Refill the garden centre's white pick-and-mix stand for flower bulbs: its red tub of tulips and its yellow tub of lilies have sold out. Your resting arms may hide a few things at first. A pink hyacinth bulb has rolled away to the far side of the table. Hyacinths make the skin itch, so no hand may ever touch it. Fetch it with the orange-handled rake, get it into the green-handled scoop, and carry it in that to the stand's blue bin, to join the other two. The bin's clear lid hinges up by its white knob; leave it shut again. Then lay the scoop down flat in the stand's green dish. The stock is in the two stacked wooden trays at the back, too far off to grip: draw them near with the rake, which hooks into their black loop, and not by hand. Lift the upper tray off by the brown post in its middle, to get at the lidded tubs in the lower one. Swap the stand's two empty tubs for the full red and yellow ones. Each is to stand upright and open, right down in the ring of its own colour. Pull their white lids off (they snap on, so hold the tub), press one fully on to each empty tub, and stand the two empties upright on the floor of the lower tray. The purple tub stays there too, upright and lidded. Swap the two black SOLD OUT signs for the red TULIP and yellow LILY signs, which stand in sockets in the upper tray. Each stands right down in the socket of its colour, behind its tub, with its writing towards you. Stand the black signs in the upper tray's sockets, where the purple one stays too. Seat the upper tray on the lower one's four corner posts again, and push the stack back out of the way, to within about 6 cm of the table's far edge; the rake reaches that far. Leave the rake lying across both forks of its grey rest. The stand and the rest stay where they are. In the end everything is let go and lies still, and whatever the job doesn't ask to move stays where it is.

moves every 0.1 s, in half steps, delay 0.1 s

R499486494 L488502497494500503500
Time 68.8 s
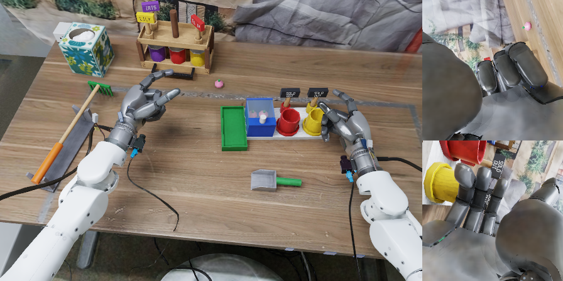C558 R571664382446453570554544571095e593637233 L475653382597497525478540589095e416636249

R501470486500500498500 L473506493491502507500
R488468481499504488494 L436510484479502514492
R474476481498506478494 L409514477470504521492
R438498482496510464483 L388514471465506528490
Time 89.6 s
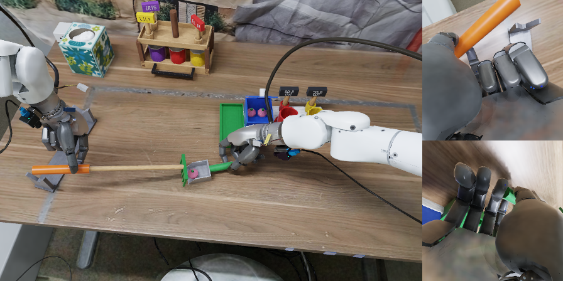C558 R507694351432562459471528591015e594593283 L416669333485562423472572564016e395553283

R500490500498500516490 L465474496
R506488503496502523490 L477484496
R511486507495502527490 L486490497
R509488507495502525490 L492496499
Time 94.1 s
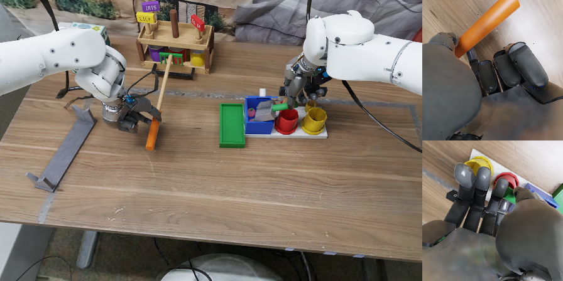C558 R549667382463591481530531590015e585570292 L460679376569570483430571507016e413574300

R502498504
hold
R504498502
hold
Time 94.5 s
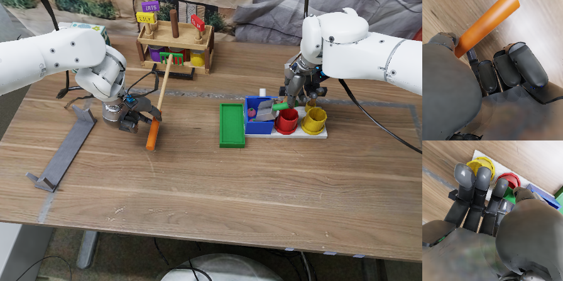C558 R549666382465592481531531590015e584570292 L460679376569570483430571507016e414574300

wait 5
R502508496503500512490 L498514500
R505516493504500524490 L498528500502500498490
R519524488508502539490 L496544496
R525528485511502549490 L491552495498502498490
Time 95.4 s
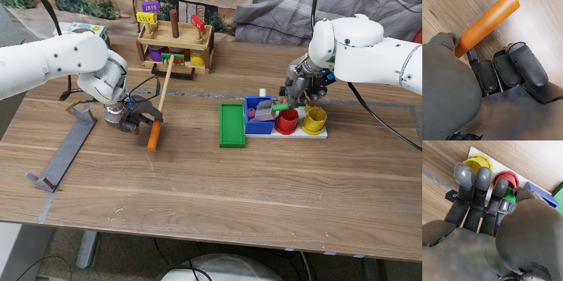C558 R549668382452586484525531592015e592572288 L461683376570569484431572509016e414576300

R526528479513506549490 L491540487
R522526476513508547490 L494524481
R498522460512520543490 L493510473
R487522449512534539490 L492504465
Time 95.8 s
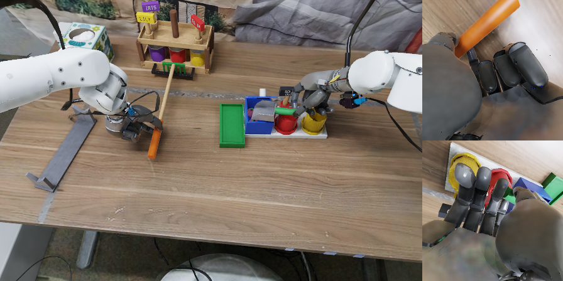C558 R553672378426567498523529593015e609579277 L460689373570569482431572509016e412578298

R460518440508538523490 L495498448498500500490
R441512440503536512490 L497494434496500498490
R422500446500530504490 L498492424494500499490
R423496452500530502490 L498492422494500501490
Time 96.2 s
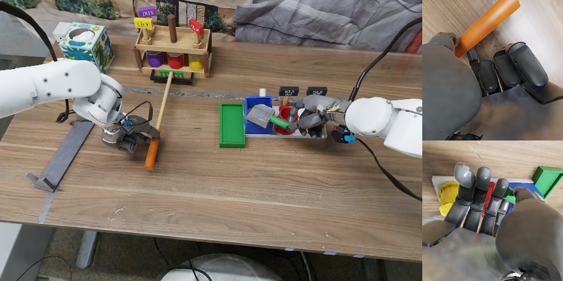C558 R546675369422559519542528586015e615585269 L459688364570569482431572507016e406577294

R422498466500530502490e466552518 L498490422494502501490
R419500478500528502490 L498490424494502501490
R419504492500526504490 L498488424492500499490e464498462
R418506500500526504490 L500486424492500499490e466498461
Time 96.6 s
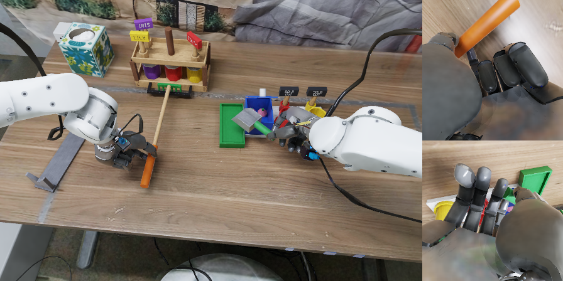C558 R531675364428559537562528573015e606595273 L458685348570568479431572504016e398575287

R424510506500528502490 L498484424492500501490
R424510506500528502490 L500482424490502501490
R432512507498526504490 L498476426488502501490
R443514510498526504490 L497474428486502501490
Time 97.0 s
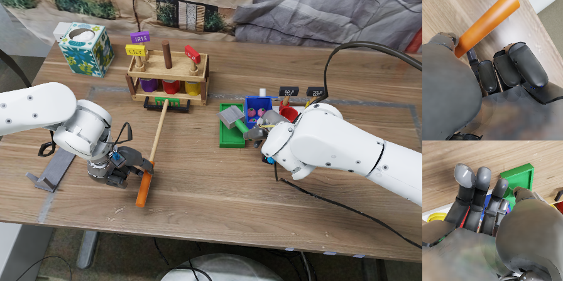C558 R520676365436559549573528562015e591606277 L458682336570568476430572500016e393574281

R455518517497528506490 L495472430486500501490
R458522520497528508490e380582464 L495472432486500499490
R466536520493538515490 L495472432486500499490e486470479
R469548515490544517490 L495472430486502501490e488468481
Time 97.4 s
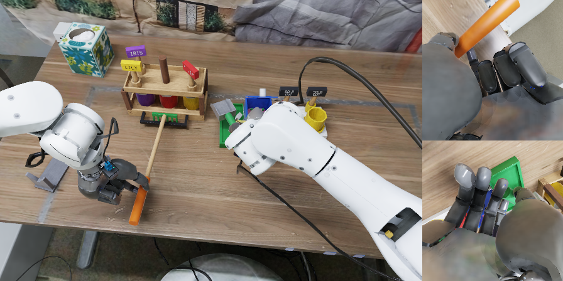C558 R513678371446557562583528548015e571618274 L457676323569565469430571493016e389571276

R483548506489540513490 L495472430486502503490
R494540501493534509490 L495472430486500501490
R500528498497524506490 L496476440488500501490
R497522494496514504490 L495482448490500501490
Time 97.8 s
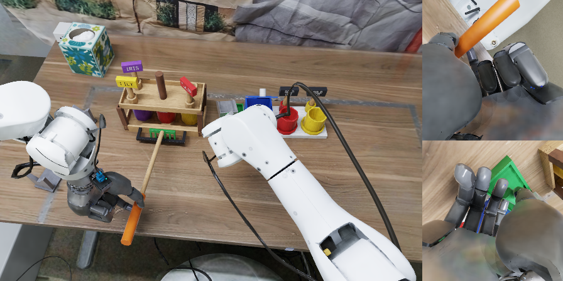C558 R511684374459556572591534525015e550623269 L457671310569563463429570487016e387566273

R502514496496508502490 L494488464494500501490
R500506498 L497494474
Re483504490 L499486494
Re483506488 L501478508e509468513
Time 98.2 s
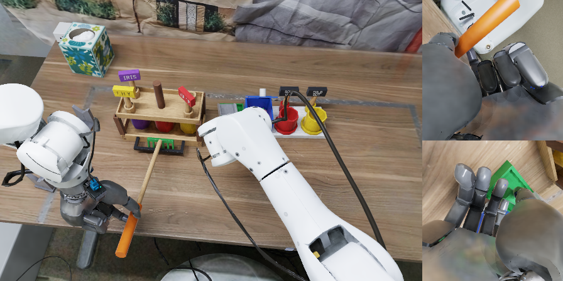C558 R512686374462556573591535521015e546623268 L456668304568562461429569485016e387561271

R495504494 L501458512e509460509
R496504496 L497442506
L495448492496500500490
L496458480494500501490e505456493
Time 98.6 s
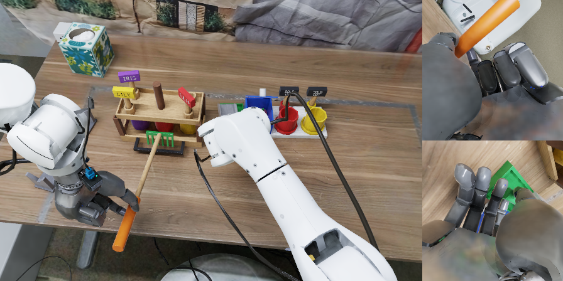C558 R512686374462556574591535520015e544623267 L457658305569561460429569484016e388554271

L494476481e506460497
Re485504490 L495486486496500500490
Re487504489 L497496490
R493502495 L500498496
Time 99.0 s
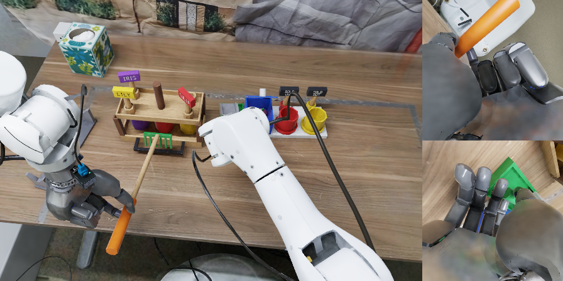C558 R511686374462556573591536520015e543623266 L456655302568561459429568482016e388549270

hold
R506496503
R504498502
hold
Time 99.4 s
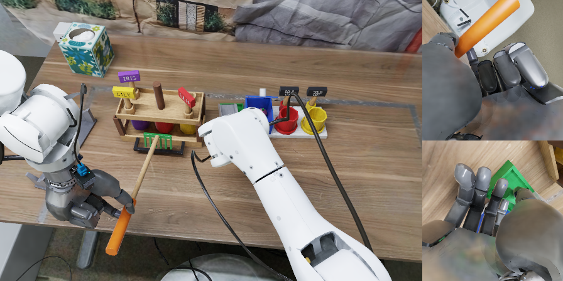C558 R512686374462556574591535520015e543623266 L456655302568560459429568482016e388548270

hold
hold
hold
R502506504502506498490 L484494504
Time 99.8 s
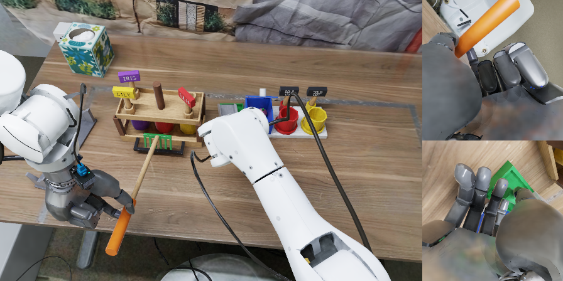C558 R511686374462556573591536520015e542623266 L456655302568560459429568482016e388548270

R507510505502514498490 L467486507496500500490
R504520502500514500490 L432472519492500503490e501476490
R502524500498510500490 L406462528488498503490e503468490
R504522500 L401462532490498503490
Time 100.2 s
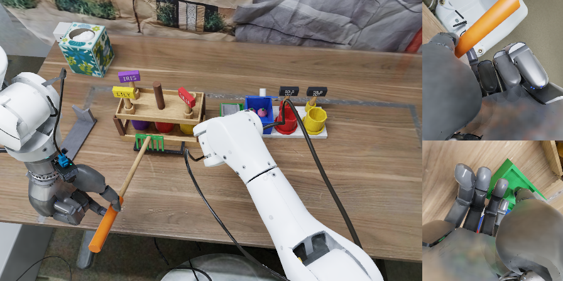C558 R512689374468556577593535513015e539622266 L444650304567558454428566479016e388546268

R502516502 L412466527492498503490
R502510502500500500514 L440472520494496501490e504484502
R502504502500500500514e489500493 L458478518e509478505
R502500502500500500511e487500493 L461482512496498500490
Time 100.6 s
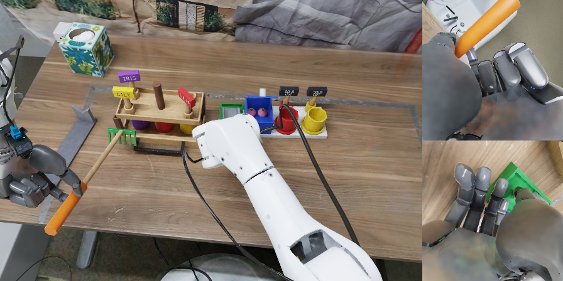C558 R513691375469556577593534513022e538621266 L431644308567557452428565475016e389543268

R496502496 L461484510494500501490
R497490492500494500500 L459482514494500501490
R497478488500490500500 L457480512
R501472486502480500500 L453480511494498503490
